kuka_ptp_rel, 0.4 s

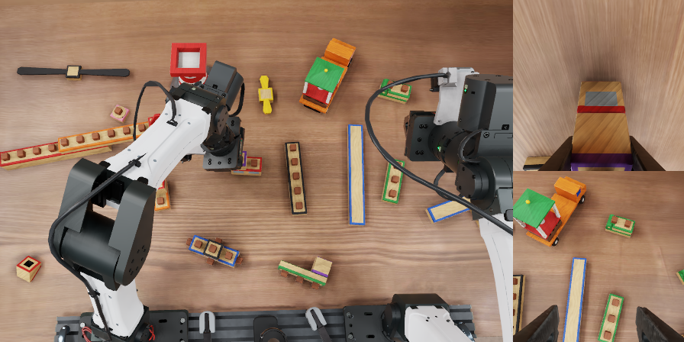R joints 0 65 70 -55 0 0, 305 -254 264, 64 -1 -77, -2 -100 0, 48. L joints -25 112 79 -52 15 -110, 328 50 58, -2 -27 -96, 100 -9 0, 30. Camera 27 25 885, 31 -2 -95, -3 -100 1

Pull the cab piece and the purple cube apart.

R: PTP_REL {A1 5.95, A2 2.33, A3 0.45, A4 3.76, A5 2.61, A6 12.74}
R: GRIP(61.0)
L: PTP_REL {A1 0.05, A2 -1.75, A3 2.12, A4 -2.78, A5 -0.21, A6 -0.05}
L: GRIP(0.0)
